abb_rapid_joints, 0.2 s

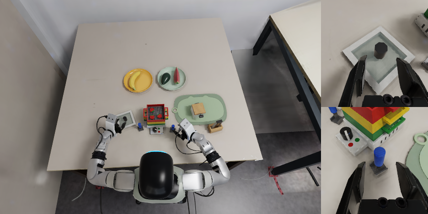R joints -13 -52 20 -19 45 34 22, 306 -95 69, 57 65 -50, 75 -66 -1, 44. L joints -11 59 -13 5 -50 24 -19, 359 228 51, 79 -35 -50, -40 -92 1, 43. Camera -99 -18 1095, 47 1 -88, 1 -100 -1
T_ROB_R: MoveAbsJ [-13.1,-52.0,19.9,-18.6,45.1,34.5,21.8], vmax, fine, tool0;
T_ROB_R: g_MoveTo 43.7;
T_ROB_L: MoveAbsJ [-11.1,59.1,-12.7,5.2,-49.7,24.3,-18.7], vmax, fine, tool0;
T_ROB_L: g_MoveTo 42.5;

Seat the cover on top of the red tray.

T_ROB_R: g_MoveTo 43.5;
T_ROB_L: MoveAbsJ [-15.1,55.1,-15.7,11.2,-46.1,21.8,-20.1], vmax, fine, tool0;
T_ROB_L: g_MoveTo 43.5;
